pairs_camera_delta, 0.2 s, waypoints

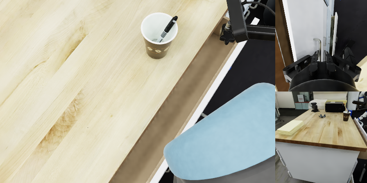R 183 121 907, -41 8 91, 73 63 28, 22. Camera 963, 0 -38 -93

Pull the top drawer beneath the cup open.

position x=+16 y=+8 z=-3 rotation rx=-0.6 ry=+1.3 rz=-0.5 grip=+1
